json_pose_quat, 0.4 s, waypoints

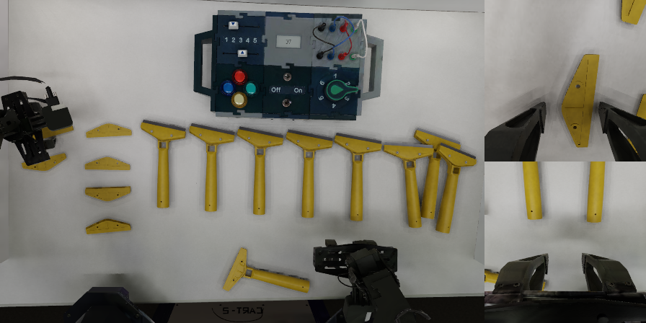R 192 -214 113, -1 0 -100, -2 -100 0, 44. L 435 452 13, 3 0 -100, -96 -27 -3, 50. Camera 431 -9 875, -8 1 -100, 0 -100 -1
{"right": {"position": [0.192, -0.214, 0.113], "rotation": [0.002, -1.000, 0.008, 0.006], "gripper": 0.044}, "left": {"position": [0.435, 0.452, 0.013], "rotation": [0.009, -0.798, 0.603, -0.009], "gripper": 0.050}}

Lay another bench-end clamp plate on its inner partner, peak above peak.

{"right": {"position": [0.193, -0.214, 0.114], "rotation": [0.002, -1.000, 0.008, 0.005]}, "left": {"position": [0.437, 0.452, 0.013], "rotation": [0.011, -0.798, 0.603, -0.010], "gripper": 0.020}}
